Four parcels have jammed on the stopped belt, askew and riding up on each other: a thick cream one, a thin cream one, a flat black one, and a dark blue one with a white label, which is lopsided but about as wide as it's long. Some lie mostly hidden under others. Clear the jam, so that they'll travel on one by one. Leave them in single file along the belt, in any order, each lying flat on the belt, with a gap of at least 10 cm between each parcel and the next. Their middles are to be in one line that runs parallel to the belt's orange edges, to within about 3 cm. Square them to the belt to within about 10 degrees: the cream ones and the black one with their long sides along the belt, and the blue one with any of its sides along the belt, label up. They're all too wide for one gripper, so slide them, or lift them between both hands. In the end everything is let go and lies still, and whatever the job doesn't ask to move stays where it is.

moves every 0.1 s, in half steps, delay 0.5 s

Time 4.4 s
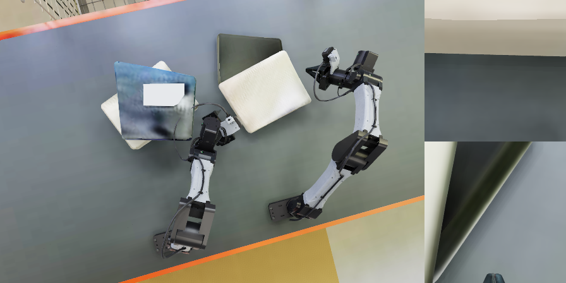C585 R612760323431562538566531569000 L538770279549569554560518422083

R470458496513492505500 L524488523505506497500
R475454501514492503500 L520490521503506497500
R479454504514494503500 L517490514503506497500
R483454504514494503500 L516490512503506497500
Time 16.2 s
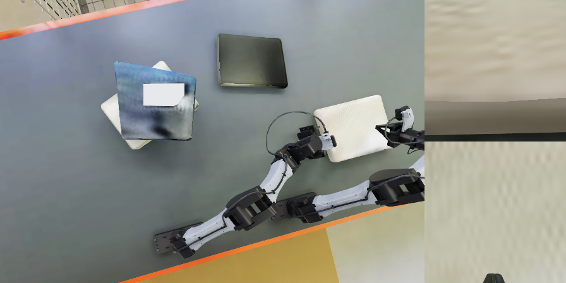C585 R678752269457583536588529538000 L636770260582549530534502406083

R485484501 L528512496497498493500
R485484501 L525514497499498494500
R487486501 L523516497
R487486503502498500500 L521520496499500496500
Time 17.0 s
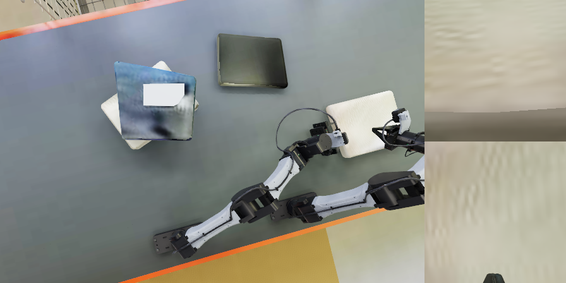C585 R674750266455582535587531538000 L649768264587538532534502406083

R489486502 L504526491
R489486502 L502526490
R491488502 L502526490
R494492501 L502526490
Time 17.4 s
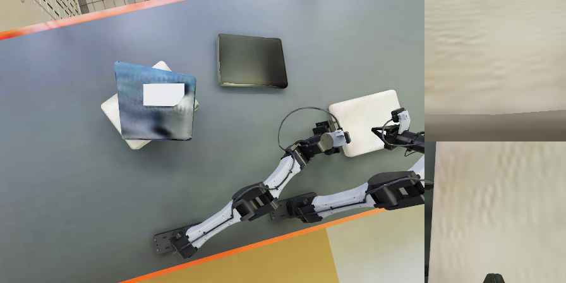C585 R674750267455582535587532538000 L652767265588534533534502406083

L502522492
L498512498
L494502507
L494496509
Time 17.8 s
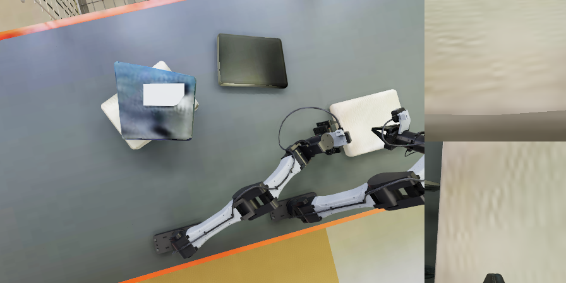C585 R673749267455582535587530539000 L652768265588534532534501406083

L494494509
L497494505
L497496503
L500496502
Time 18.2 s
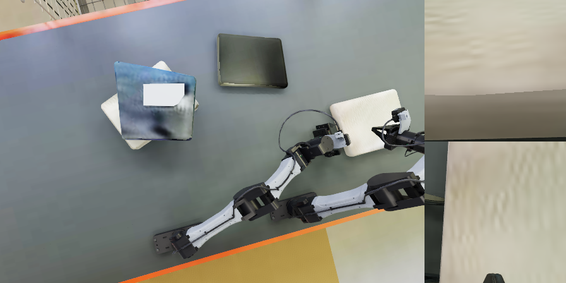C585 R672748267455582536587531539000 L653771262588535531534500406083

L500496502
hold
hold
L500496502
hold
L500496502
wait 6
L486498497
L475498493
R492502500 L459482491
R483502503500496500500 L448454493500496498500
R470498508500494498500 L439434499500494498500
R459496512503492497500 L438416505501494496500
R452496512503492495500 L436400511499494496500
R450496512503492495500 L436392513497494493500
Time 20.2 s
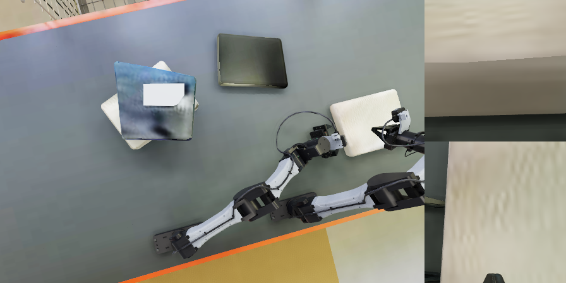C585 R672749266454582535587532539000 L650774260588537531534500406083

R450496512503494495500 L432396510493494492500
R448498511503496497500 L432408504491496494500
R448498511503496497514 L430422501489496496495
R448500511503496497505 L429428499487498495495
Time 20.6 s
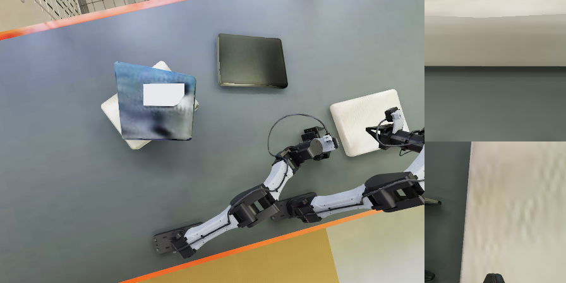C585 R666749267452582533585532542000 L640772259586540533536499407083

R450500512503496497500 L427432499487496495493
R448500511502496498500 L424430500487496493500
R450498512502496498508 L424430500487496493494
R450498512502496498509 L424432500487494493500
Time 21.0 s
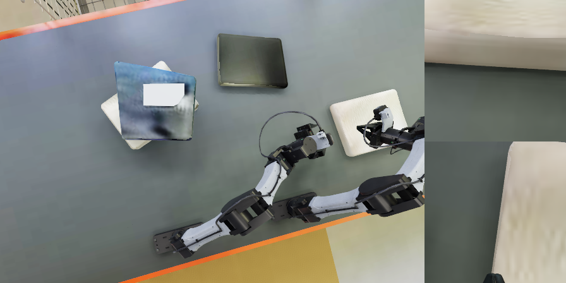C585 R656748268453582532583529548002 L628761262584542536541495409082

R450500512503496497509 L424436500489494494494
R448500511503496497500 L423440498489494494495
R448500511502494498505 L423444498487494493493
R450500512502494498500 L423446498487492493495
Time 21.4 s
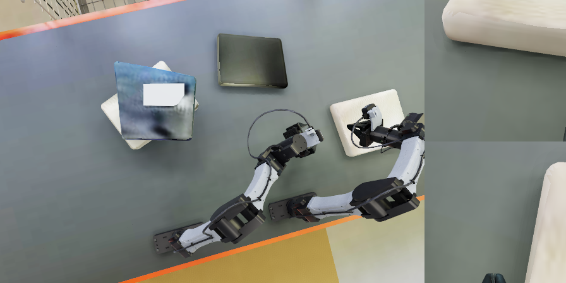C585 R647748269453583531581526553002 L615755263581546536545489412074

R450502512504494499506 L423448498488492491494
R448502511504494499505 L423448498488490491495
R448500511504494499506 L421452497487490493493
R448500513504494499500 L420454499487490493495
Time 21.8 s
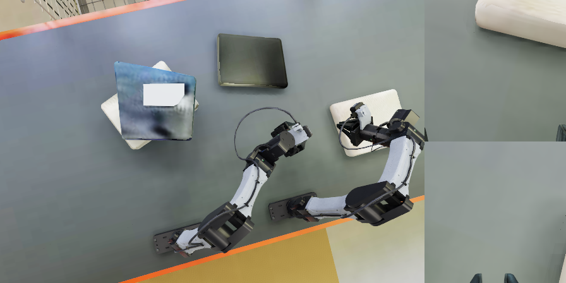C585 R638748271454583530578523558013 L601749264579549537551483416066

R448500513504494501506 L420454499488490491494
R448500511502492500505 L422456500488488491495
R448502511502492500506 L423458498488488489493
R448502513504492501500 L423458496488488489495
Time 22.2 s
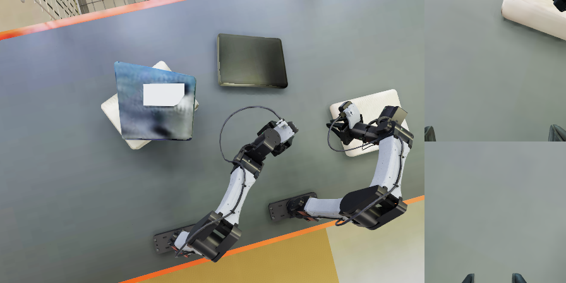C585 R627748272453583529574519564021 L586744266576552540558475422056

R448502513504492501506 L421462497488486491494
R448500511504492501505 L423462498488486489500
R448500511504492501506 L423464498488486489493
R448500513504492501500 L423466498488486489495
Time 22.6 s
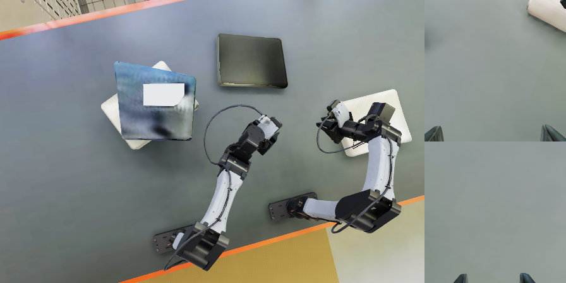C585 R618748273452583528570517570029 L571740268572554543564469430048

R448500513503492503506 L423466498488484489494
R448502513503492503500 L425466496490484488500
R448502511503492503506 L425468496490484488493
R446502511503492503500 L423472496488484487495
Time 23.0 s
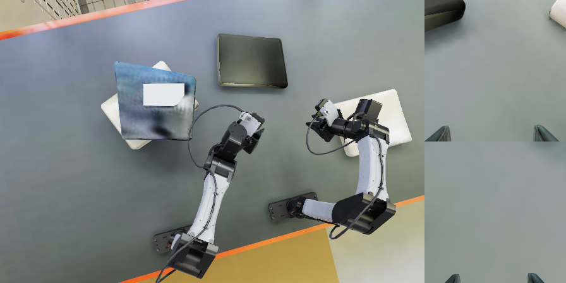C585 R610748275451583527565514575035 L559736269569556546570463439042

R446500511503492503506 L423472498488482487493
R446500513503492503500 L424470500490482488495
R446500513503492503506 L426466502493482486493
R446500513503492503500 L427462505493482486495
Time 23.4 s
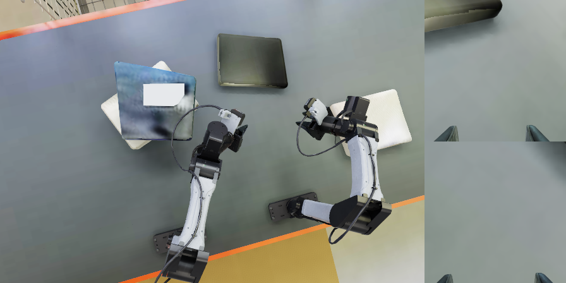C585 R601748276449582526559512580043 L544733271565557550575457451034

R446502511503492503506 L427458507495482485494
R446502511503492505500 L428452511497482485500
R446502511501492504506 L427446515501482484494
R445504511501492504500 L427448515501482484495
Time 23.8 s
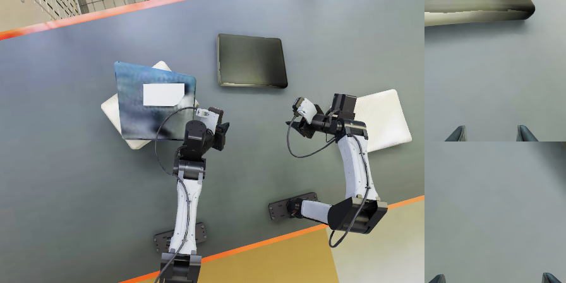C585 R592747277447581524553509585050 L529733272561560552579450466025

R444504515503492505506 L426452513499482485493
R445506517501494504500 L425456515499482485495
R446508515499494504506 L425462517499482484500
R445510517499494504505 L424470519497482483500
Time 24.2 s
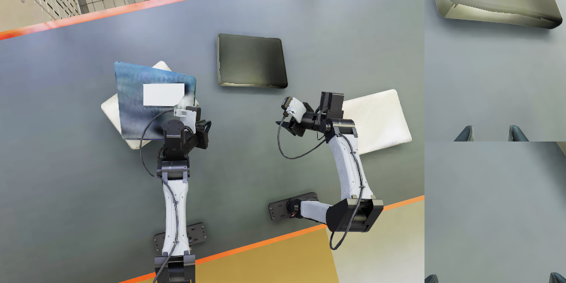C585 R582747279444580523546507589058 L515733273556562555580444481018

R444512521499494504506 L426482519494482482500
R446512523499494504500 L426486519494482482500
R443508527501494504506 L424486519494482482491
R443502529503494507505 L424484521496482483491
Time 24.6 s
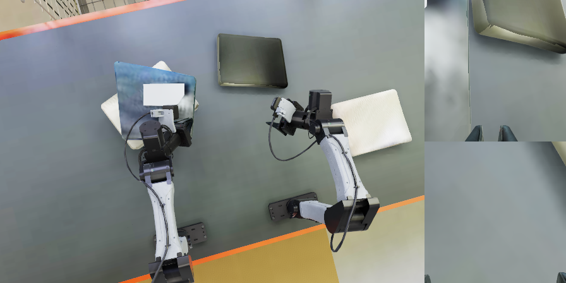C585 R573746279442578522539503592065 L500729274552561561579439494009

R441502528503494507505 L424486522497484483500
R441502528501496506500 L424488521496484481500
R441504528501496506500 L422490520496486481500
R441504528501496506500 L422492520498486481500
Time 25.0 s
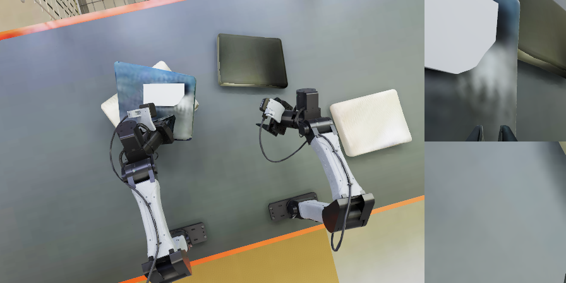C585 R564747279439577519533503594073 L486727276547560564574434507005

R441504528501496506500 L422492522500486482500
R439504526501496506500 L424494521498486481500
R439504526501496506500 L424498522498488481500
R439504526501496506500 L424500522500488480500
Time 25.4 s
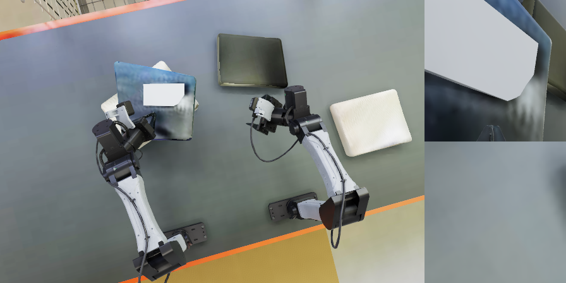C585 R555747281437575518528501596079 L472727278544560567568429520000

R439506528501496506500 L422504522500488480500
R437506527501496506500 L424508522500488480500
R437506527501496506500 L425512525500490480500
R437506525501498506500 L427516523500490480500
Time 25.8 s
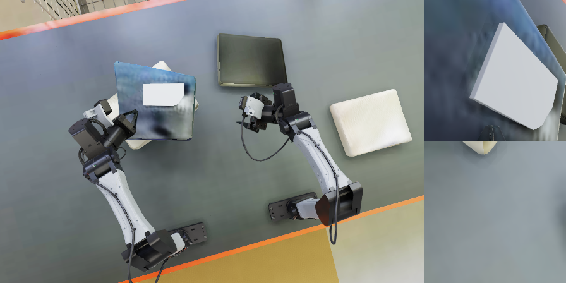C585 R545746282433573516523499597079 L456728281541559569558425530000

R437506525501498506500 L431528524500492480500
R437508525499498506500 L435536525500492480500
R437508527499498506500 L451550526500496480500
R437510525498498508500 L468560526500498480500
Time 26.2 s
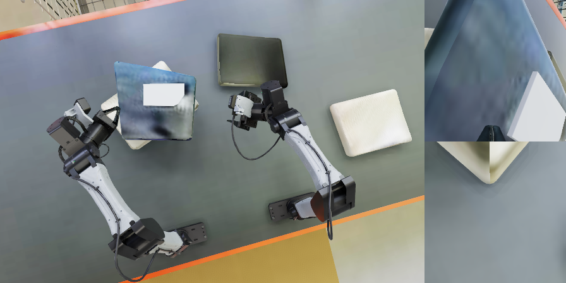C585 R536746284431571514518498598079 L442730284539558572549421537000

R454510523499500506500 L486542517501502484500
R453512521497500503500 L509532516503504486500
R448514522499498504500 L523520515506506491500
R446514521 L532520515506508491500
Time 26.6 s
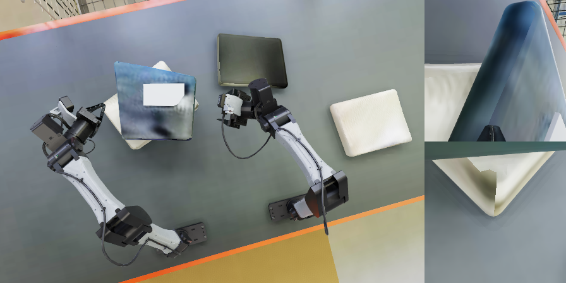C585 R526746285428569513514496599079 L430737287539556573540418541000

R453520519498498502500 L541526507501510488500
R459520520498498502500 L545516510502510490500
R465518521 L547514510504510493500
R468518518498498500500 L545510508502510492500
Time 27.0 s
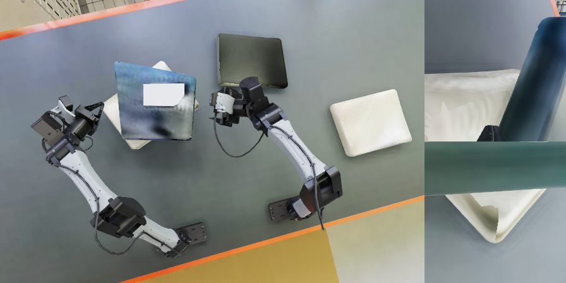C585 R520745286426567512512496599079 L428744289541554573536417542000

R470518516 L540498506503508495500
R472520516 L535490508505508497500
R472522515496500499500 L538490506505508497500
R472524515 L537484508507508497500
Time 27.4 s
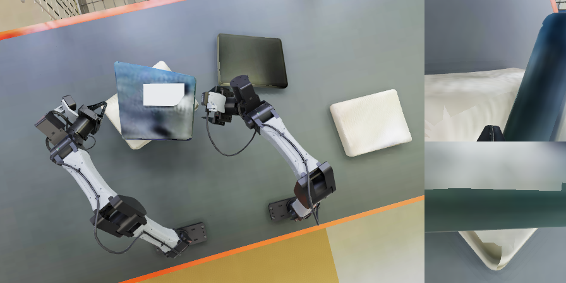C585 R514746287426566510509496599079 L431748289544554572535416542000

R478522516 L531480507507508497500
R484520515 L528480504505506497500
R491518514 L524480503504506499500
R491518514 L520480502504504499500
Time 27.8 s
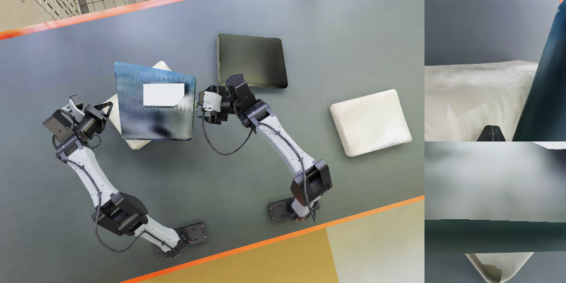C585 R511746287425566509507495600079 L435751289547554570534416542000

R491520514 L520480502504504499500
R491520514 L520480502504504499500
R494518511 L518480504
R496510507 L511482504
